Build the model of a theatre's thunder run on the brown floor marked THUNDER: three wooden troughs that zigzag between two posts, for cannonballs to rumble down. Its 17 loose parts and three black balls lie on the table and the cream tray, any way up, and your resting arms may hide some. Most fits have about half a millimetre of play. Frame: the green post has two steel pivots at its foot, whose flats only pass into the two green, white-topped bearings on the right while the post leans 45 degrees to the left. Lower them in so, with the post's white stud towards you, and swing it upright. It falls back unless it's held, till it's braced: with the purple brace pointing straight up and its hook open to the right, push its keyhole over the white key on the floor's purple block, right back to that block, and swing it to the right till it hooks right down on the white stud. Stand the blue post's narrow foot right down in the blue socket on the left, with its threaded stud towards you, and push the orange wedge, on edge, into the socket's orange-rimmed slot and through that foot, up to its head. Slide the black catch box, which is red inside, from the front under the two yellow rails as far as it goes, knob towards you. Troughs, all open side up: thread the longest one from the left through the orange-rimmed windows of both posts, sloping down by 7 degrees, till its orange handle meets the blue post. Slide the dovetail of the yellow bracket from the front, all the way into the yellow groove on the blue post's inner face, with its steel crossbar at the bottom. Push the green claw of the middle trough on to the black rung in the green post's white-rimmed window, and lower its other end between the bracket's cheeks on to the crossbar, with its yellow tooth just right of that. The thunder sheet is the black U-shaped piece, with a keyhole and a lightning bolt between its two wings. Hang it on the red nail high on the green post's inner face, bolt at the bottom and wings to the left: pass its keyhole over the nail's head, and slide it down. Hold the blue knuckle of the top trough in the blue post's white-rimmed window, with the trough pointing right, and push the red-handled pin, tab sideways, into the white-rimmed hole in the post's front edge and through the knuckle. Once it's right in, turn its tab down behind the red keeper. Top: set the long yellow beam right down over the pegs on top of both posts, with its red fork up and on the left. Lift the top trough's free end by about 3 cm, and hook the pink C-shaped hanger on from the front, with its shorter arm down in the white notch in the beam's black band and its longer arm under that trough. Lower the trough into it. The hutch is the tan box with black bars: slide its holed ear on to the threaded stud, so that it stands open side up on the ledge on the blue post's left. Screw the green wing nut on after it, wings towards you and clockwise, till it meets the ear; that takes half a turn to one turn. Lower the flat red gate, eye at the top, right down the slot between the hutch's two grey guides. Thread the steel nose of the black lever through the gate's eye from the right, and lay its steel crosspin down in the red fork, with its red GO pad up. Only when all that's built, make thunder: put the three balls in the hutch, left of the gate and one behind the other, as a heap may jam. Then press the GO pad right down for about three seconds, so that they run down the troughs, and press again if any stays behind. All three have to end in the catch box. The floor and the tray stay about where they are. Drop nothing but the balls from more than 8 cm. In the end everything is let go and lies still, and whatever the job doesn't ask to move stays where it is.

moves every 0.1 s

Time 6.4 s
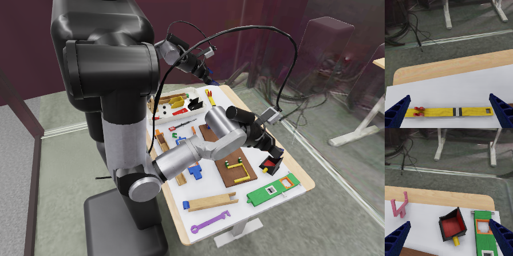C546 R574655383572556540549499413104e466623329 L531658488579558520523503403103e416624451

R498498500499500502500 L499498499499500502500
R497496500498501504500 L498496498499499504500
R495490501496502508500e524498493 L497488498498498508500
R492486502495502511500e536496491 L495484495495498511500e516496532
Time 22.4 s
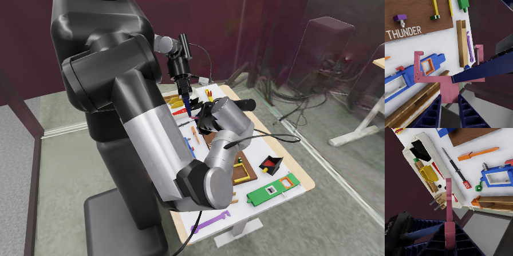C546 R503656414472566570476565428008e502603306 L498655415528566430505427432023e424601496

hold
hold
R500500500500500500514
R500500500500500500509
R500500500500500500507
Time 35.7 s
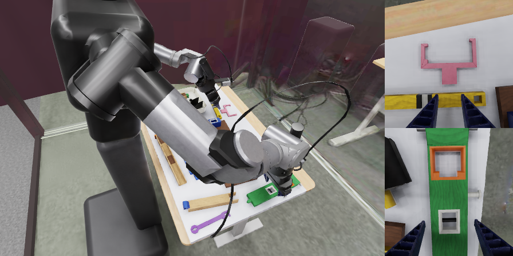C546 R578698357520598509543500410066e519596322 L536694476549587510521500402031e445609483

R503508502
R503506501
R503505502
R503505502
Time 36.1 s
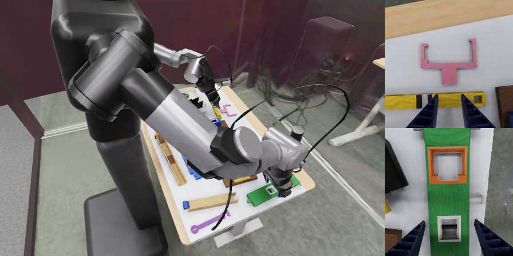C546 R579701358520598509543499410066e519597325 L536694476549587510521500402031e445609483

R502506502
R502505502
R501502502
hold
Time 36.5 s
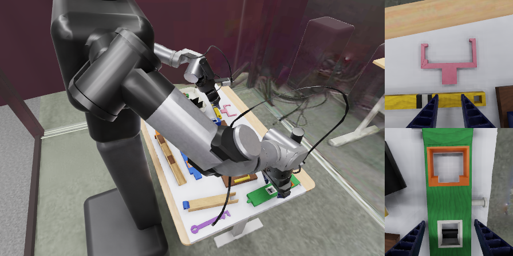C546 R579702358519598509543499410066e519598328 L536694476549587510521500402031e445609483

hold
hold
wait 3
R501500501501500500460
R501500500500500500460
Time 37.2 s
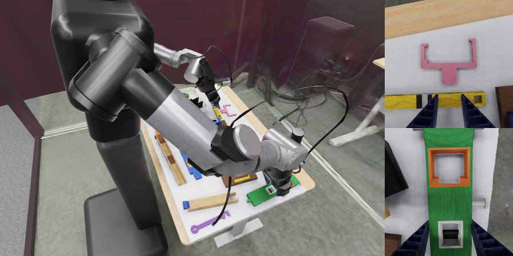C546 R579702358520598509543500410053e519598328 L536694476549587510521500402031e445609483

R501500499500500500460
R500500500500500500460
R500500500500500500460
R500500500500500500460
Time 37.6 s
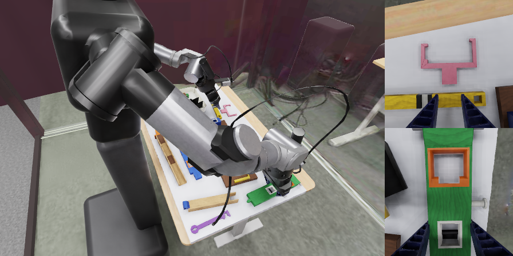C546 R579702358520598509543500410052e519598328 L536694476549587510521500402031e444609483

hold
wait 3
R500497500 L499499498498498499532
R500493500 L497499496496497499532
R500486499 L493498491492495499521
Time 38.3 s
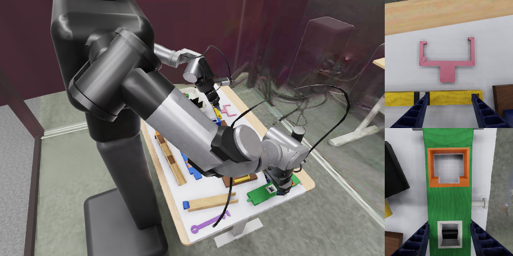C546 R579700358519598509543500410052e520597326 L535694474549587508524495403060e443610483

R499480499 L491496487489493498500
R495477503501504501490 L489494485486491498500
R491477506503506502490 L488493483484491499500
R484479509505510503490 L489491483484491499500
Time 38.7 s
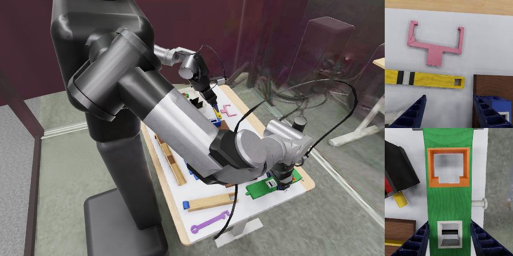C546 R577691359518598510536503407052e519594319 L530692468550587496535475410063e436610485

R479482510505514505490 L489490483485490499500
R475484512506515506490 L489489483485490500500
R475484512506515506490 L489489483484490501500
R474485509506516507490 L490489483484490502500
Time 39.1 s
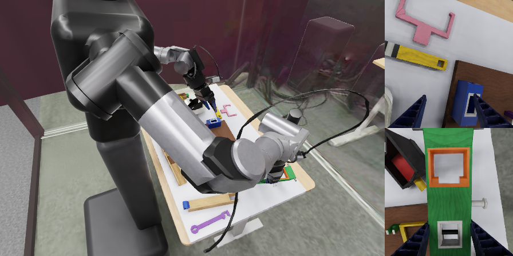C546 R567684364513598515513513402052e517593313 L526687460551585483548456424063e430611485

R474486509506516507490 L490489483484491502500
R475487507505516506490 L490487483484491502500
R474487508505516507490 L490486484485491503500
R473487507505516508490e487505488 L491486482485491503500e488505493
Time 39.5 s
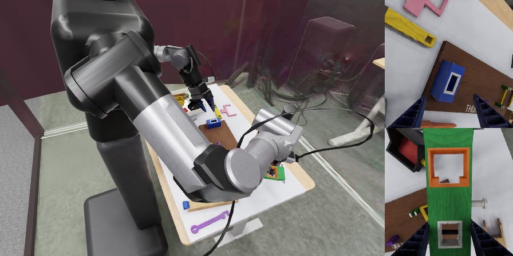C546 R556679367507598520487520403052e513593307 L522682453550581471559443443063e425611485

R474487506505516507490e486506488 L492486481485491504500e488505492
R474488506505516507490 L492485479484491505500
R474488505504516508490 L493484480484492504500
R475488505503516509490 L493484479484492505500
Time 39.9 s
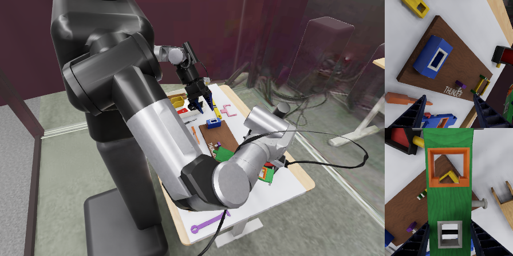C546 R546674370502597525461523411052e508594302 L518676445549577459569437465063e421613483

R475488505504516508490 L492485478484492506500
R475489505504516508490 L494483477484492506500
R475490505503515509490 L494484478484492507500
R476489505502515509490 L495483477485493507500
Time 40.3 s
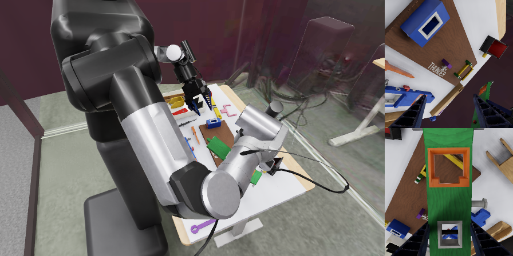C546 R536670372496596529438521424052e503595298 L515669436547571448578439488063e419614480

R477489505502516509490 L495483476485493507500
R477489506503516510490 L496482475485493508500
R477489506502515510490 L496483475485494508500
R478489507502515510490 L497483474485494508500
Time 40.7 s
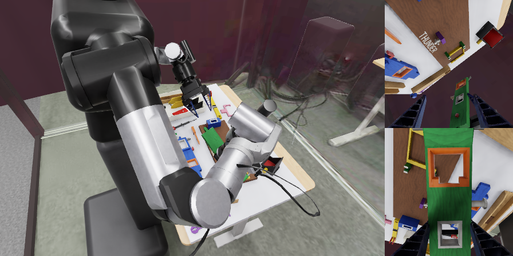C546 R527665375490594534420513442052e499596296 L513662426544564437585449508063e418616477

R478489508502515510490e486508497 L497484474485494510500
R481490507501514509490e487508499 L497483473485495510500
R483490508501513508490 L498482472485495509500
R488493506501509506490 L499483471485495510500e503508483
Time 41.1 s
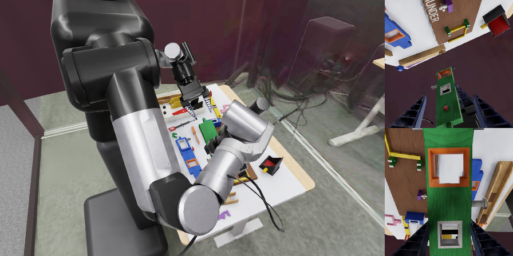C546 R520661378486592538409503459052e494598295 L512656415541556428591466525063e418618473

R491496504501505504490 L498484470485496511500
R496498502500503502490 L500485471487496510500
R498499501 L500488475489497509500
L499490478491499507500
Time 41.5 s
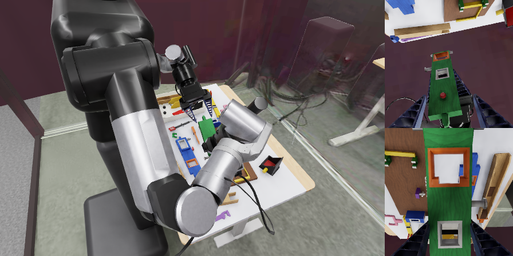C546 R518660378485591538407501462052e493598295 L511650405538548421593484534063e420620467

L500492483493499506500
L501494485494499505500
L501495487495499504500
L500496489496500503500
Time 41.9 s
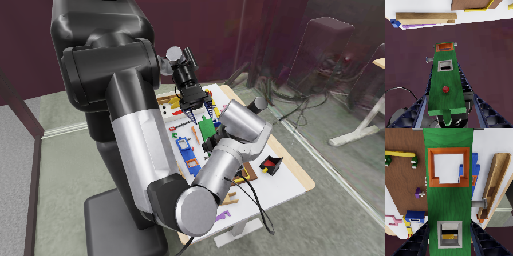C546 R518660378485591538407501462052e493598295 L511648400536544418593493537063e421621465

L500496491497500503500
L501497493497500502500
L501497493498500502500e503499505
L501497492497500502500e503498506
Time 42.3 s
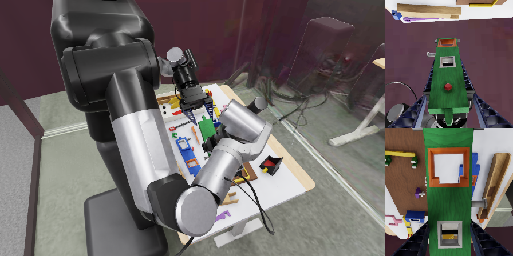C546 R518660378485591538407501462052e493598295 L511647397535542416593498538063e422621465

L500497493498500502500
L500499496
L501499498
hold
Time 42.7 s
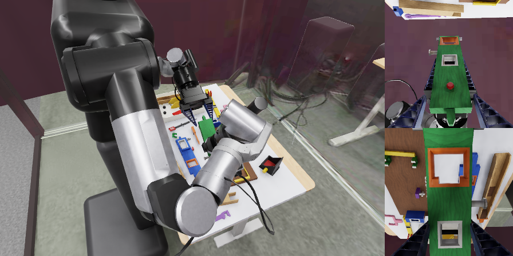C546 R518660378485591538407501462052e493598295 L511646396534542416593500538063e422621465

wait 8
L503504493
L505507488499500499500
L504507488
L503507492
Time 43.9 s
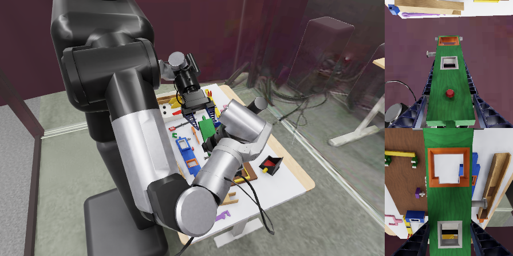C546 R518660378485591538407501462052e493598295 L513648392535541415593499538063e424622463

L503505493e506499505
L503505494e506498507
L501505495
L501505495
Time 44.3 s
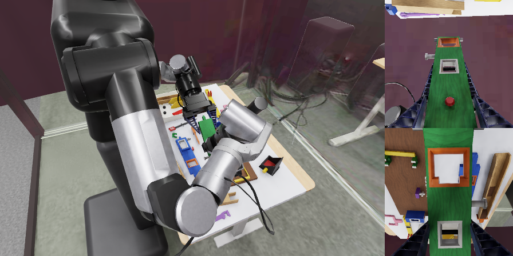C546 R518660378485591538407501462052e493598295 L514649389535541415593499538063e426622464

L502504494
L502504495
L501502498e504498506
Le503498507
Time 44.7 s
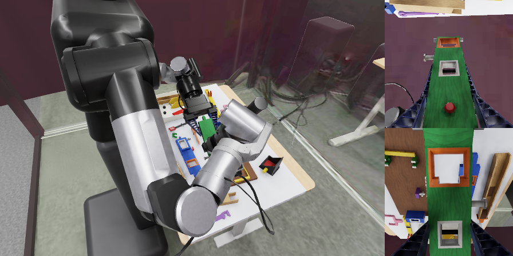C546 R518660378485591538407501462052e493598295 L515650387535541415593499538063e427622464

L499502501
hold
hold
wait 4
L500501501500501500460
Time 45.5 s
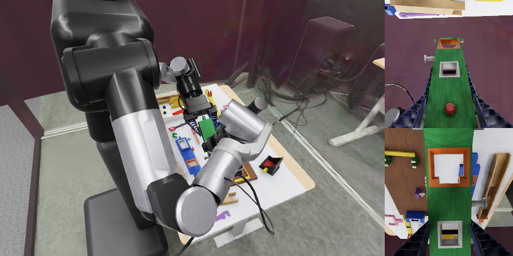C546 R518660378485591538407501462052e493598295 L515650387534541415593499537057e427622464

L500501501500501500460
L499501501500500500460
L499501500501500500460
L499501500501500500460
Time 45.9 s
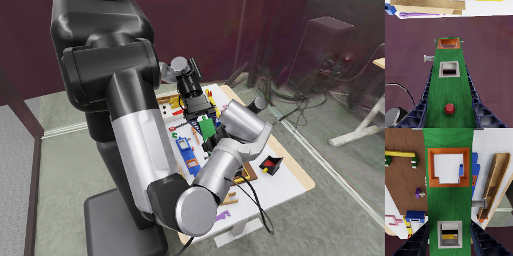C546 R518660378485591538407501462052e493598295 L515650387534541415593500537052e427622465

hold
hold
hold
hold
R500500500500500500514
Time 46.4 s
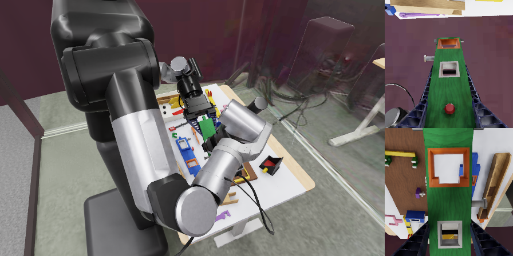C546 R519660378485591538407501462052e493598295 L515650387534541415593499537052e427622465

R500500500500500500509
R500500500500500500508
hold
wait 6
R500497498
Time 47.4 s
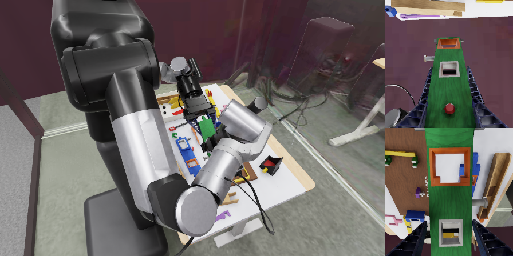C546 R518660378485591538407501462061e494598295 L515651387534541416593499537052e427621465

R501493497
R503486492
R504480489500499500500
R503485488499498500500
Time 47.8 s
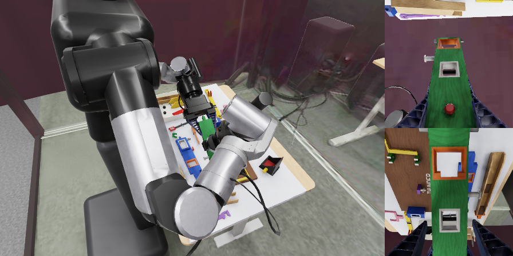C546 R519654376485591538408501461061e494595293 L515651387534541416593499537052e427622465

R502493490499498500500
R501497492499498500500
R501498492499498500500
R501498492
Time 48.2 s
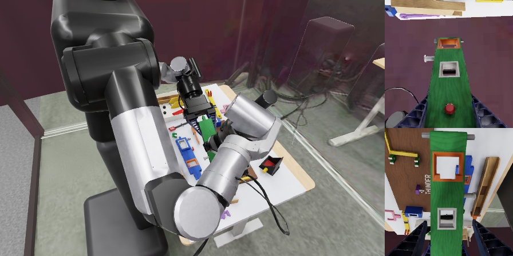C546 R520652373483591537409501458061e495593291 L515651387534541416593499537052e427622465

R501498492499498500500
R500498492
R501499494
R501500497
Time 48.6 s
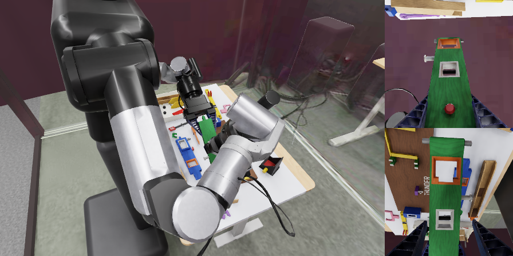C546 R520652371483592536410501456061e495591290 L515651387534541416593499537052e427622465

hold
hold
hold
R499504484499493500468
R498508470497485500468
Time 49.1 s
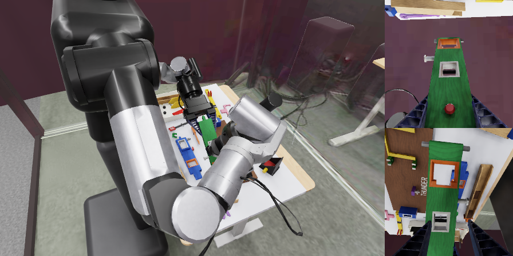C546 R519652367480592534414501449041e495590289 L515651387534541416593499537052e427622465

R499513464496483501480
R498515466497483501500
R498517468497483501500
R497518469497483502500
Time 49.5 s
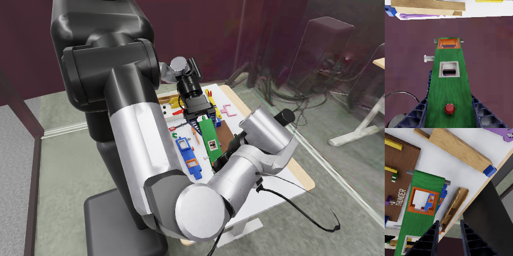C546 R518658353472593524431498428030e497588288 L515651387534541416593499537052e427622465

R497519471498482502500
R497520473498482502500
R496521475498483503500
R496522477498483503500e512498506
